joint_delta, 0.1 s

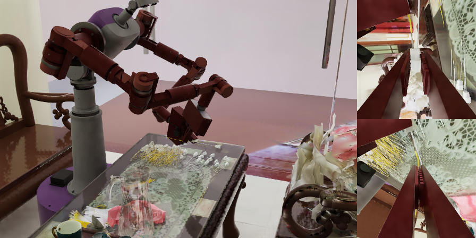R joints 18 84 23 -63 75 111 11, 421 -108 167, -40 -4 -91, 63 -74 -24, 0. L joints -20 81 40 -102 32 76 -30, 441 -57 150, 82 -52 -26, -22 14 -97, 12. Camera 959 -1676 866, -32 88 -34, 94 34 0

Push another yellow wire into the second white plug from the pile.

R500496501498502496493499 L499500499496499496500488
